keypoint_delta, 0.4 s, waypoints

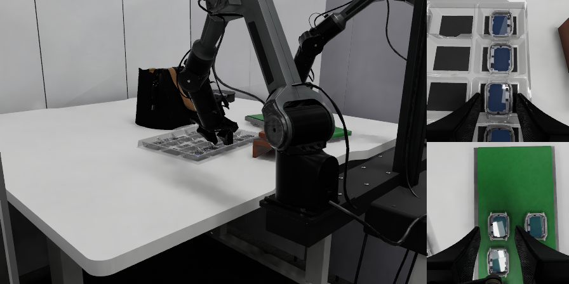R 228 220 1229, -21 90 37, 87 0 49, 45. L 24 284 1027, 32 86 39, 77 1 -64, 45. Camera 302, 0 27 96, 100 0 0

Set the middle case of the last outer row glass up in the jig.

R474484502478495468494523451 L500490499489500512511500492
